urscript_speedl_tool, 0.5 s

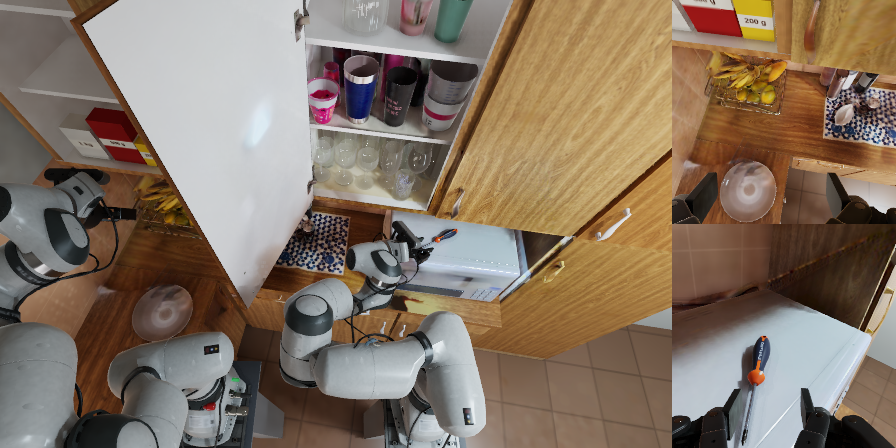R 355 1158 634, 83 41 38, 47 -15 -87, 54. L -553 789 510, -1 86 51, 100 1 0, 89. Camera 1557, 2 85 53, 100 -2 0

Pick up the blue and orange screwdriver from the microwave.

speedl(in_tool([-0.019, -0.031, 0.045, 0.06, -0.01, 0.18]), a=5) # right
rq_move(102) # right
speedl(in_tool([0.000, 0.000, 0.000, 0.00, 0.00, 0.00]), a=5) # left
rq_move(0) # left
